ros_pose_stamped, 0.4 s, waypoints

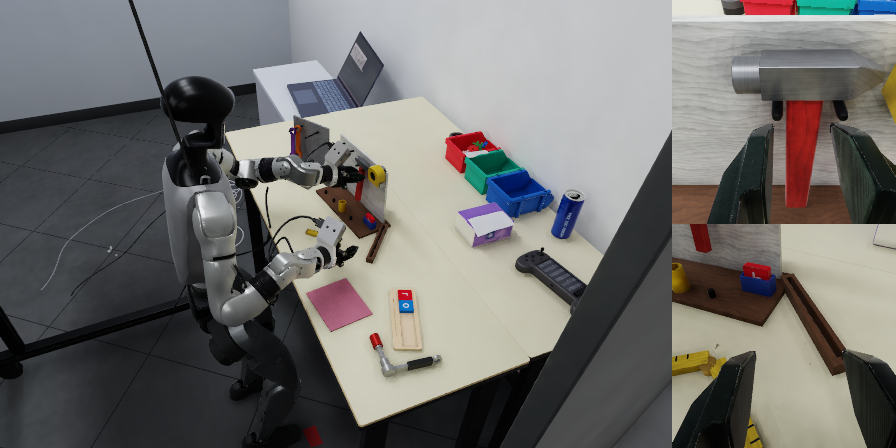R 306 -112 71, 82 47 -32, 49 -87 -1, 46. L 423 79 130, 94 13 -32, 14 -99 1, 31. Camera -80 -961 913, 30 71 -64, 92 -39 0
right_pose: {position: {x: 0.3059, y: -0.1123, z: 0.0711}, orientation: {x: -0.785, y: -0.206, z: -0.564, w: 0.153}}
right_gripper: {position: 0.0457}
left_pose: {position: {x: 0.4226, y: 0.0786, z: 0.1303}, orientation: {x: -0.810, y: -0.058, z: -0.582, w: 0.038}}
left_gripper: {position: 0.0306}

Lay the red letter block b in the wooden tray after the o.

right_pose: {position: {x: 0.3059, y: -0.1121, z: 0.0711}, orientation: {x: -0.785, y: -0.206, z: -0.564, w: 0.153}}
right_gripper: {position: 0.0463}
left_pose: {position: {x: 0.3879, y: 0.0577, z: 0.1230}, orientation: {x: -0.834, y: -0.051, z: -0.548, w: 0.029}}
left_gripper: {position: 0.0461}
